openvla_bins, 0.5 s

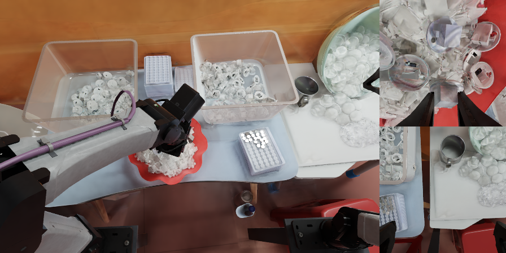R 412 -88 430, -4 -4 100, 100 -5 4, 90. L -32 34 621, 10 16 98, 31 -94 12, 21. Camera 652, 2 -44 -90

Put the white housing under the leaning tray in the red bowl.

128 128 128 128 128 128 255 128 129 129 128 128 128 45
